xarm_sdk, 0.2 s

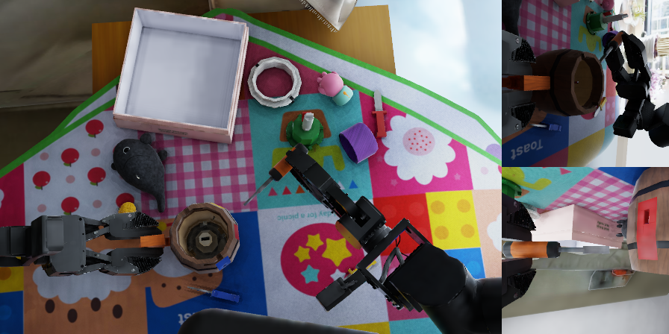R 389 -72 96, 77 63 -7, 2 10 100, 20. L 287 152 67, 1 -88 -47, -100 -2 0, 16. Camera 144 16 1115, 23 -2 -97, -9 -100 0
right.set_servo_cartesian([389.3, -71.8, 96.5, 94.1, 3.7, 129.5])
right.set_gripper_position(203)
left.set_servo_cartesian([287.5, 152.2, 66.9, 179.5, -61.7, -88.5])
left.set_gripper_position(166)

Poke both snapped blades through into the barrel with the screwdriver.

right.set_servo_cartesian([413.7, -53.1, 87.5, 94.1, 4.2, 138.3])
right.set_gripper_position(0)
left.set_servo_cartesian([287.5, 152.3, 66.9, 179.5, -61.7, -88.5])
left.set_gripper_position(0)
